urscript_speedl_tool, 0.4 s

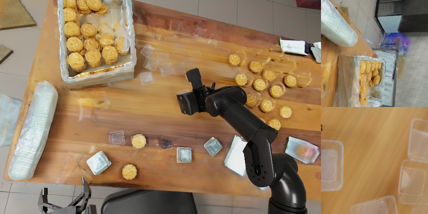R 303 920 247, -11 95 27, 92 0 38, 73. L -169 716 -89, -22 25 94, 97 -2 24, 105. Camera 948, 19 96 20, 98 -19 0

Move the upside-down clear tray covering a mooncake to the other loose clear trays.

speedl(in_tool([0.014, 0.001, -0.156, 0.00, 0.00, 0.00]), a=5) # right
rq_move(63) # right
speedl(in_tool([0.000, 0.000, 0.000, 0.00, 0.00, 0.00]), a=5) # left
rq_move(0) # left
